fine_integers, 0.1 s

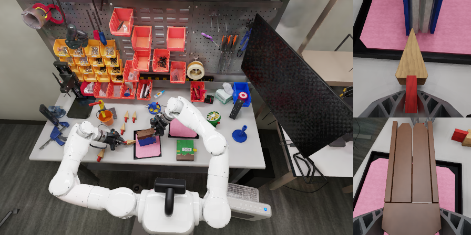R 454 152 123, -20 55 -81, 94 35 1, 44. L 404 355 41, 16 -58 -80, -97 -25 -1, 10. Camera -113 -34 1198, 54 3 -84, 7 -100 1
45413,15214,12302,-14720,-21272,-4872,4406,40416,35483,4130,21058,-16344,7066,990

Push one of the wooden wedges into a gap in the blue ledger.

45418,15205,12303,-14716,-21272,-4875,0,40740,34495,3691,20935,-16454,6926,0
